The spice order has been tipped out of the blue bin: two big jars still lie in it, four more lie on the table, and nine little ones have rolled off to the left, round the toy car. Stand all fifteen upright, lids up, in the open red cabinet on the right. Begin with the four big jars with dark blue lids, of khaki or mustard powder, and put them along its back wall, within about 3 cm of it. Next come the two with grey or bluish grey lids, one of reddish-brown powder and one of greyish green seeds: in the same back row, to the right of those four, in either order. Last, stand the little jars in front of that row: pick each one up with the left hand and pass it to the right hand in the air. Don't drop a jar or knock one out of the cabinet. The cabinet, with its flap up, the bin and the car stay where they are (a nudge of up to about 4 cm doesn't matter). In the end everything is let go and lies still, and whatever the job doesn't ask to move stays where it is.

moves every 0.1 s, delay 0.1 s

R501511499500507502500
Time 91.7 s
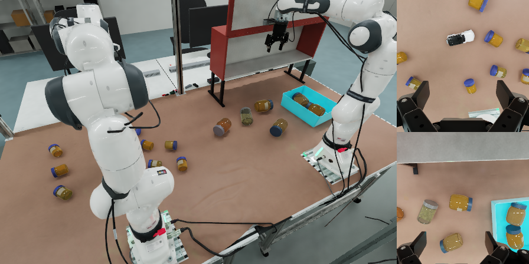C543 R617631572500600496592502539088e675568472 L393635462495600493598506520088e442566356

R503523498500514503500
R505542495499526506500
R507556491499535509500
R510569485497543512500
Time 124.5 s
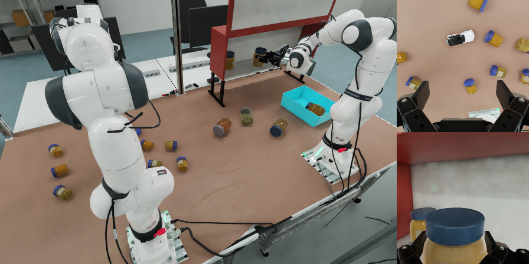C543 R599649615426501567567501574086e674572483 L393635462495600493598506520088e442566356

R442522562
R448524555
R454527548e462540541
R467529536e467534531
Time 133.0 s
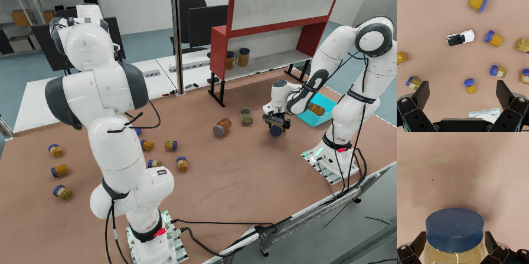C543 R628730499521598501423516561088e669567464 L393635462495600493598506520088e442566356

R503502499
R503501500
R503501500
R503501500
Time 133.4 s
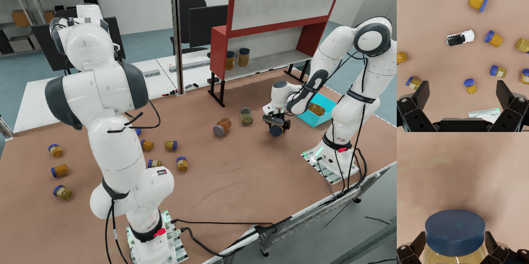C543 R628730499521598501423516561088e669567465 L393635462495600493598506520088e442566356

R503501500
R503501499
R503500499
R502500499
R502500499
hold
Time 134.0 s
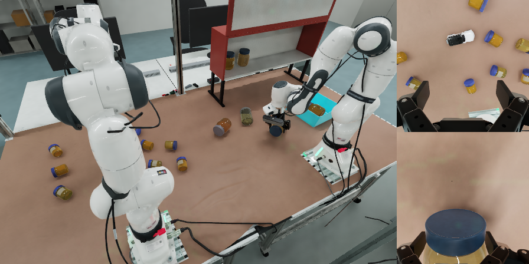C543 R629731499521598501423516561088e669567465 L393635462495600493598506520088e442566356

hold
hold
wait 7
R500498500501500500494
R500497500501500500494
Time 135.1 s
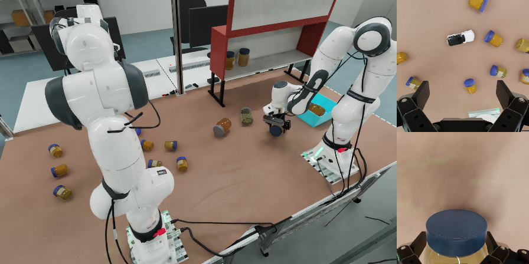C543 R629731499521598501423516562088e669567466 L393635462495600493598506520088e442566356

R500497500501500500460
R500496500501500500460
R500488501501500500460
R499479501501500500460
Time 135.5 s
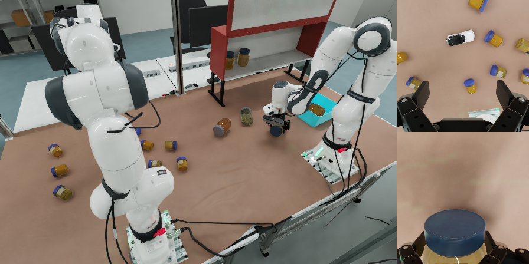C543 R629731499521598501423516562085e669567465 L393635462495600493598506520088e442566356

R498462504
R497445507501501501490
R495440530504507508490
R493440551506514515490
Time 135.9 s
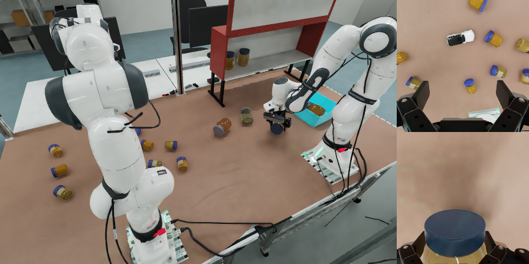C543 R629723501520598499425515565085e674566458 L393635462495600493598506520088e442566356

R494448567506520521490
R497458573504524524490
R496465577502525526490
R494469579501526526490
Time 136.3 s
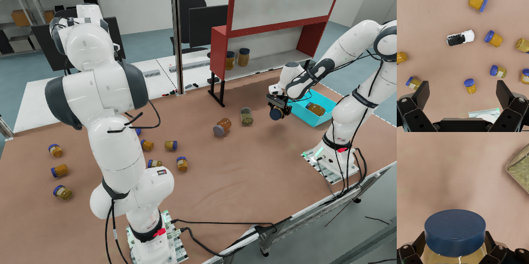C543 R629710522498600504442496581085e682564451 L393635462495600493598506520088e442566356

R492468579501527527490
R490467579501527527490
R490467575501527527490
R490466571501526527490
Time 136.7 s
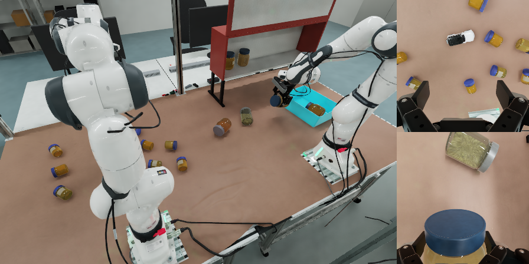C543 R631702541476597509468483593085e685564454 L393635462495600493598506520088e442566356

R492465565502526528490
R495462562504526528490
R498459557505525528490
R501456553506524529490
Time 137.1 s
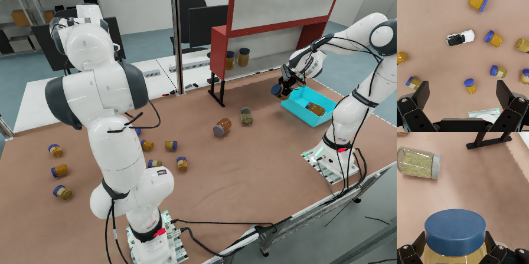C543 R634694559455587521503478597085e687565457 L393635462495600493598506520088e442566356

R501453550506524530490
R501449549507523531490
R499443549508522532490
R498438551510521532490
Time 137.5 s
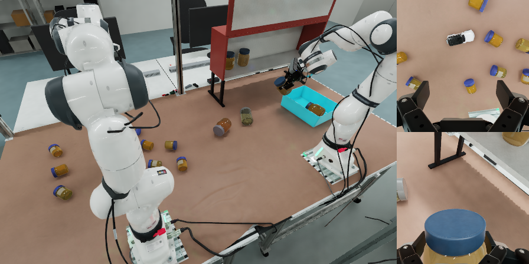C543 R640684573441570541540480590085e690565458 L393635462495600493598506520088e442566356

R497433552512521532490
R498430553514521532490
R497428555516520532490
R498426557517520531490
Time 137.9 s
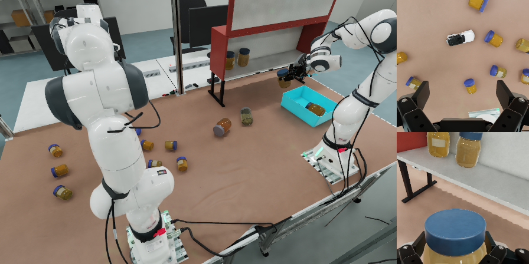C543 R642672585437548560564489576085e691565459 L393635462495600493598506520088e442566356

R494430562518518529490
R491434566518516526490
R484449563515511519490
R480464560511507512490
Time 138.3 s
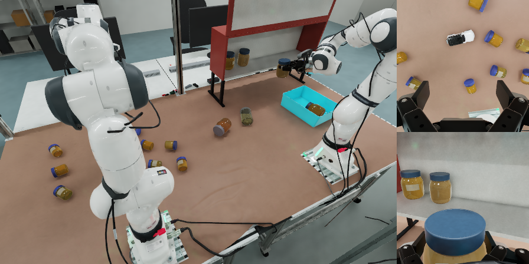C543 R642657598439523576578500563085e690565461 L393635462495600493598506520088e442566356

R482476547508504507490
R484481536507502504490
R486482526506502503490
R487479520506501504490
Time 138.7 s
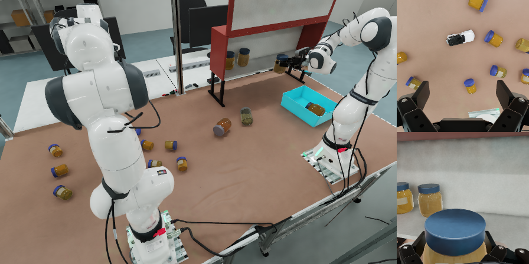C543 R640657605440520577579501561085e687566466 L393635462495600493598506520088e442566356

R488476517506501504490
R488475516506501504490
R490480514505501503490
R493488510504501501490
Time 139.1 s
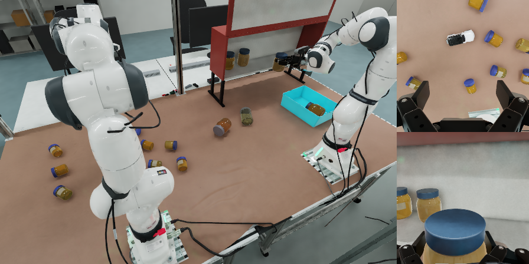C543 R639653608440517578579501561085e686566467 L393635462495600493598506520088e442566356

R496496505
R499502502
R501503500
R502502499
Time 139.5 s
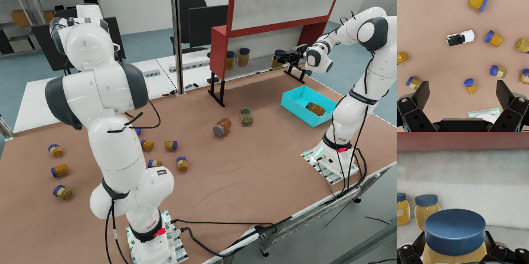C543 R637651610440514579580500560085e685566468 L393635462495600493598506520088e442566356

hold
R502498499
R502498499
R502498499
R502498499
R502498499
R502498499
R502498499
R502498499
R501498499
R501498499
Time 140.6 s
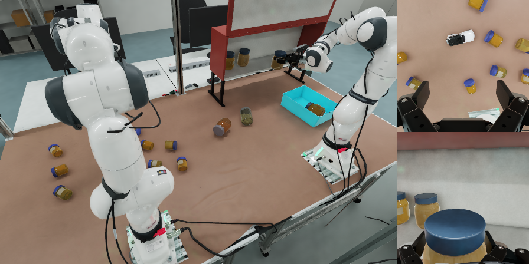C543 R637652610440514579580500560085e685566469 L393635462495600493598506520088e442566356

R500498499
R500498499
R494499507
R488500516
R478502531
R468507543
R459514554
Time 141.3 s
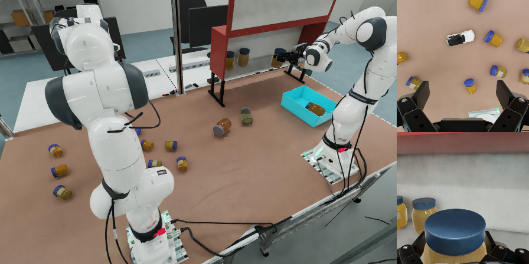C543 R636648613441512580580500560085e684567470 L393635462495600493598506520088e442566356

R453520561498499499490
R450524565497499499490
R450525566496500499490
R451525565496500499490
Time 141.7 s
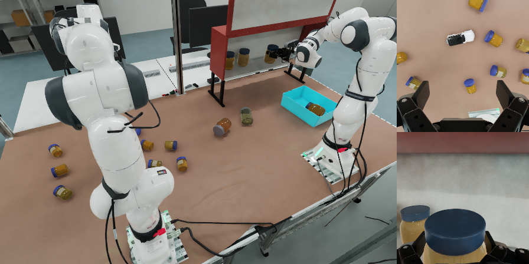C543 R624648629440510579580497560085e674572483 L393635462495600493598506520088e442566356

R453523563495501499490
R460525554495501500490
R466528546496501500490
R476530532496501500490e471531528
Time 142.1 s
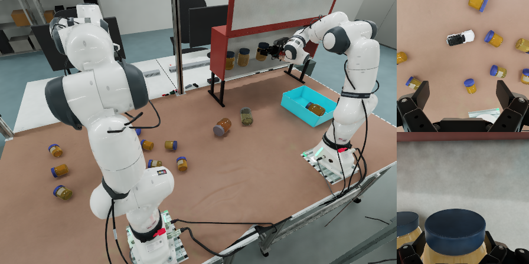C543 R613650644440510579579497561085e665580494 L393635462495600493598506520088e442566356

R485531521496501500490e477524521
R491530513495501500490
R494526508496501500490
R496520506496501500490
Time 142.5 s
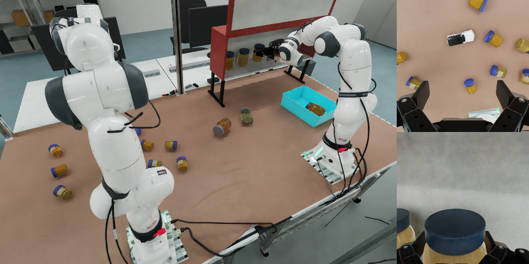C543 R610655648440511579579497561085e661585499 L393635462495600493598506520088e442566356

R496516505497501500490
R496514504497501500490
R495514504
R495515504497500500490
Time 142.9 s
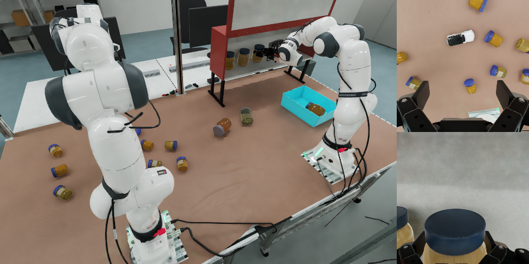C543 R610656649440511579580498560085e660586499 L393635462495600493598506520088e442566356

R495515504497500500490
R495514504497500500514
R496511503
R501505498
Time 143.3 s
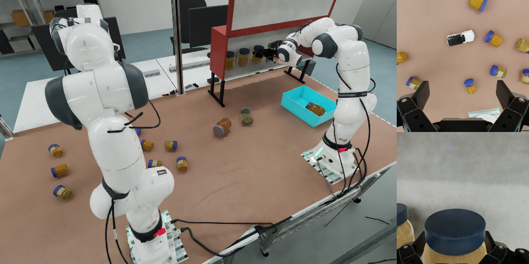C543 R609659649440512579580499560085e659587500 L393635462495600493598506520088e442566356

R507502492
R517503480
R524503469
R537504450496500498500
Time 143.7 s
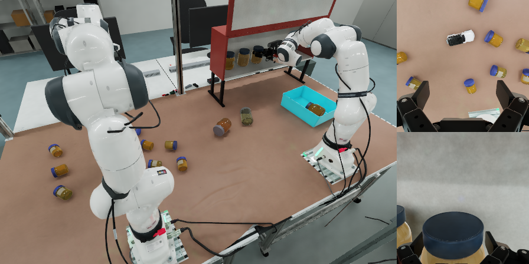C543 R610658649441512580580499560088e660586499 L393635462495600493598506520088e442566356

R548504434494498497500
R561515423485495493500
R568525416478492489500
R569533417472490487500
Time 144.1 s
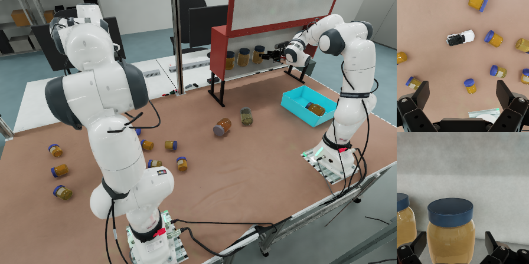C543 R626662637441525577580502560088e666579492 L393635462495600493598506520088e442566356

R565536421470490487500
R561540424470491486500
R557544426470491485500
R556547425470491483500
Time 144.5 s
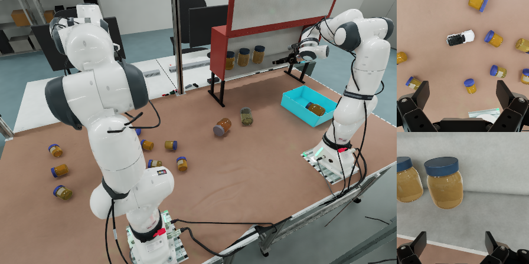C543 R647672621442555561576510564088e675572484 L393635462495600493598506520088e442566356

R556547423470491482500
R557547420470492480500
R556547416470492480500
R556542413469492480500
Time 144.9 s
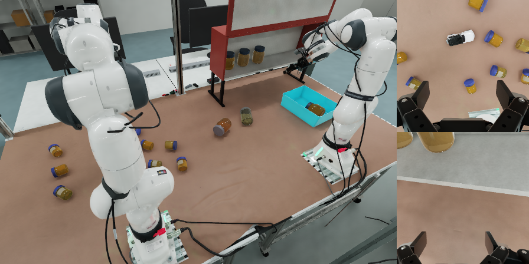C543 R666686604455581537577513563088e680570481 L393635462495600493598506520088e442566356

R557538411468492479500
R558529412468493479500
R558522414468494478500
R557515415468494478500
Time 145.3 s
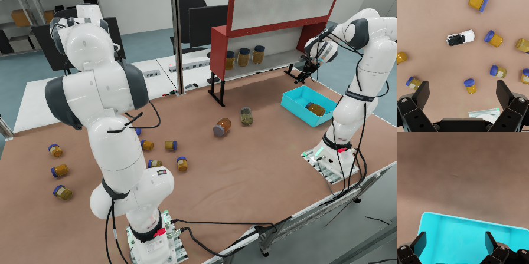C543 R685696584476597507578515561088e683570480 L393635462495600493598506520088e442566356

R558510417468495477500
R554512423470495478500
R552516429472495478500
R539527443478496483500
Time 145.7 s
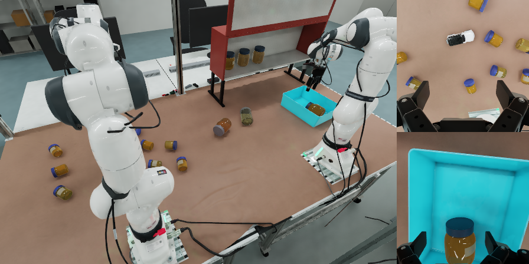C543 R699699566494598481580516558088e684570480 L393635462495600493598506520088e442566356

R529537456483496487500
R519532468488496491500
R514523474490496493500
R510513480493496495500
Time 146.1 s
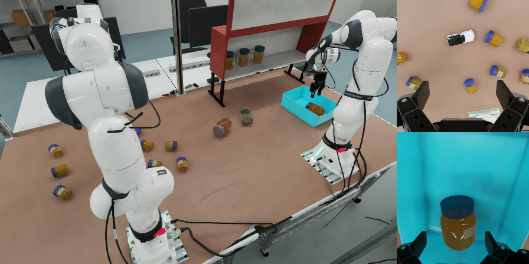C543 R706707557505594467581516556088e681572484 L393635462495600493598506520088e442566356

R507506484496496497500
R505502486496496498500
R505502485497496498500
R503502485497496498500
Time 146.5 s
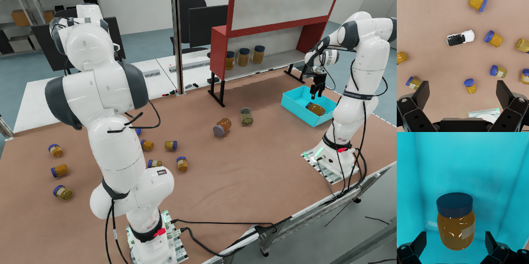C543 R707708557507594466581515557088e679573486 L393635462495600493598506520088e442566356

R501502486497497499500
R499501489
R498499493
R499497497
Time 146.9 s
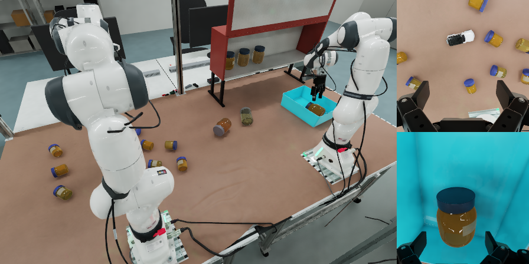C543 R708709554510593463580515559088e679573486 L393635462495600493598506520088e442566356

R499496499
R499496500
R499497500
R499499499
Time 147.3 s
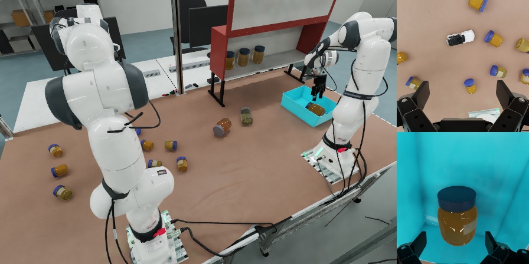C543 R708708553509593463580515558088e680572486 L393635462495600493598506520088e442566356

hold
hold
hold
hold
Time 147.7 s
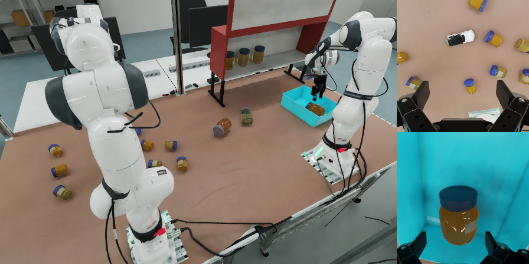C543 R707708553508593463580516559088e680572485 L393635462495600493598506520088e442566356

hold
R500501502
R500501502
R500501502
R501501502
R501501502
R499512501
R498523501
R497532500500499500500
R496538499
R496539499
R495537500
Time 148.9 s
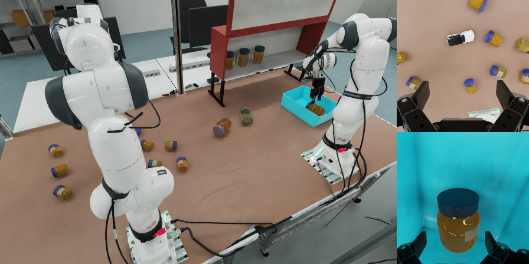C543 R707715552511593464579514560088e678574488 L393635462495600493598506520088e442566356

R496533501
R496530502
R496526502501500503500
R496523502501500504500
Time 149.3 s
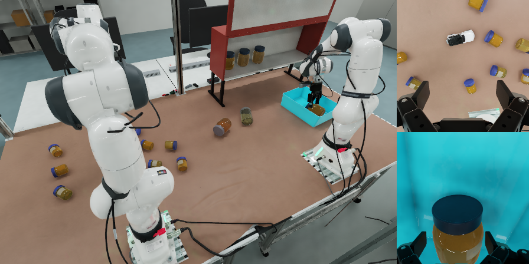C543 R706721551512592463579513559088e675576492 L393635462495600493598506520088e442566356

R497521502501500504500
R497519502500500504500
R498517502500500504500
R497516502500500504500
